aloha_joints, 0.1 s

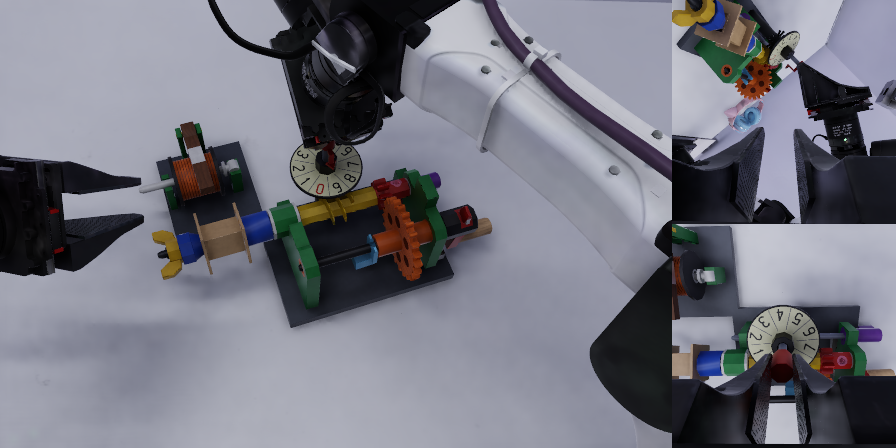R joints 39 122 118 -59 11 18, 392 -11 165, 47 14 -87, 31 -95 2, 15. L joints -12 59 50 -35 21 -101, 274 156 230, 59 -49 -64, 75 3 66, 23. Camera 3 12 706, 47 -5 -88, -1 -100 5
[-0.206, 1.032, 0.879, -0.611, 0.367, -1.757, 0.27, 0.677, 2.126, 2.053, -1.023, 0.186, 0.322, 0.17]

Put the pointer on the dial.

[-0.206, 1.032, 0.879, -0.611, 0.367, -1.757, 0.27, 0.676, 2.134, 2.060, -1.029, 0.184, 0.321, 0.00]
